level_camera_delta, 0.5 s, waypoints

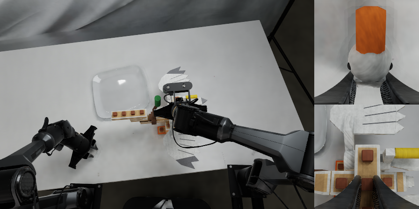R 35 667 276, -4 87 50, 100 1 7, 13. L -303 818 157, 16 98 -10, 37 3 93, 26. Camera 840, -5 92 40, 100 6 0

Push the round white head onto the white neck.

R500500500500500500487 L505496514502450499474
